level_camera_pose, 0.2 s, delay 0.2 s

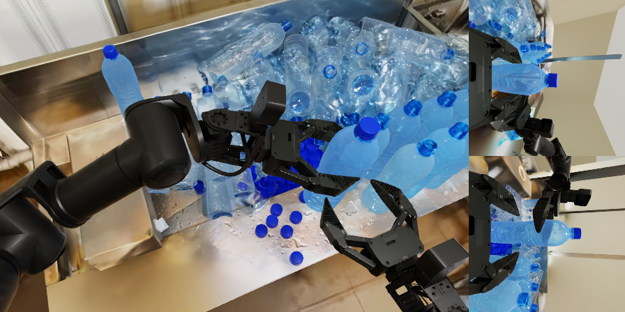R 201 541 264, -37 8 93, 93 0 37, 95. L 214 485 276, 98 20 -7, -7 -1 -100, 73. Camera 797, 0 86 51, 100 0 0
R550635316463508593593500537095 L553621319598520493493499400073

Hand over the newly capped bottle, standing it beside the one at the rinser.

R551639313463510592593500537094 L548617321598518496496500400032
